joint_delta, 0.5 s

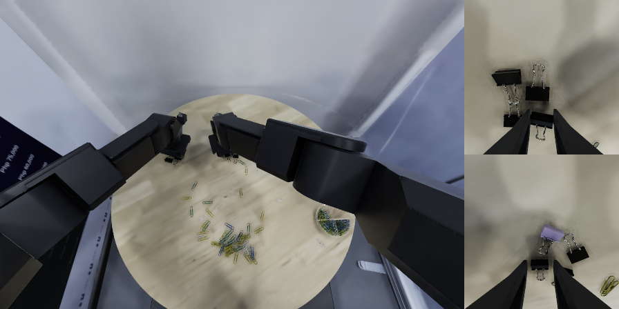R joints -45 -10 77 -34 -61 -29 61, 572 51 15, 1 -1 -100, 28 -96 2, 29. L joints 33 -24 -53 62 48 14 -70, 562 219 25, 1 -1 -100, -23 -97 1, 25. Torso joints 166. Base. Camera 218 25 647, 49 1 -87, 1 -100 -1

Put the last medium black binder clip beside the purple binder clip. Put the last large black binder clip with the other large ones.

R494565506342509420572499 L500506499482500494508510 B500500500
